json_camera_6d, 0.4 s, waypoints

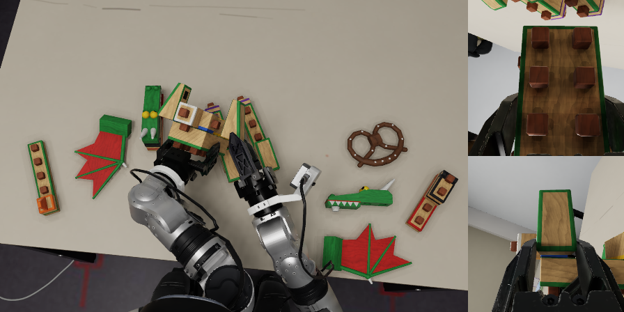R 5 -26 738, -40 -90 18, 28 7 96, 31. L -61 -27 807, 43 -60 68, -90 -31 30, 63. Camera 919, 0 -30 -95
{"right": {"position": [0.005, -0.026, 0.738], "rotation": [0.874, -0.430, -0.228, 0.283, 0.069, 0.956], "gripper": 0.031}, "left": {"position": [-0.061, -0.027, 0.807], "rotation": [-0.029, 0.742, 0.669, -0.903, -0.306, 0.301], "gripper": 0.063}}

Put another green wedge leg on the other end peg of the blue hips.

{"right": {"position": [-0.003, -0.028, 0.740], "rotation": [0.880, -0.430, -0.205, 0.266, 0.086, 0.960], "gripper": 0.000}, "left": {"position": [-0.061, -0.027, 0.807], "rotation": [-0.029, 0.742, 0.670, -0.903, -0.307, 0.301], "gripper": 0.022}}
